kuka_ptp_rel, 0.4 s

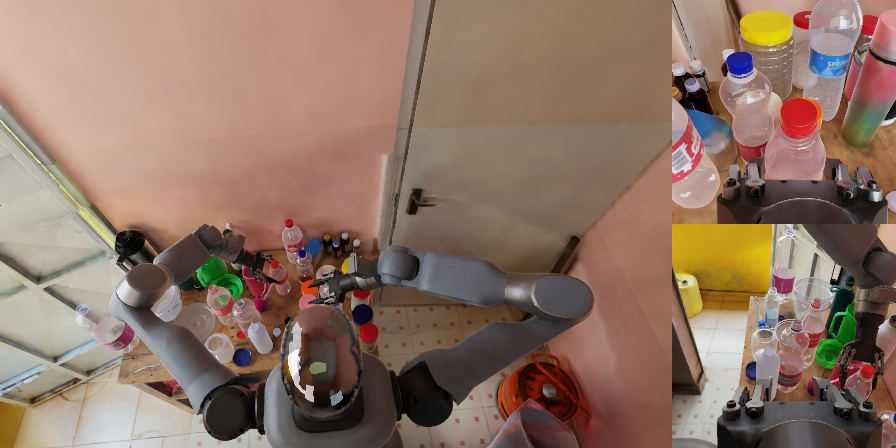R joints -94 -35 74 133 92 -17 -23, 306 33 371, 10 76 -64, 99 -5 10, 43. L joints 134 49 -66 -72 -69 -21 61, 496 153 140, -14 -69 -71, -98 21 0, 58. Camera -157 -23 1407, 56 -3 -83, -9 -100 -2

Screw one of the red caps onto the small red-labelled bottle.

R: PTP_REL {A1 -0.72, A2 2.28, A3 -1.31, A4 1.36, A5 3.63, A6 -0.81, A7 1.75}
R: GRIP(44.9)
L: PTP_REL {A1 1.35, A2 0.43, A3 -0.01, A4 0.79, A5 0.20, A6 -0.76, A7 -0.64}
L: GRIP(43.2)
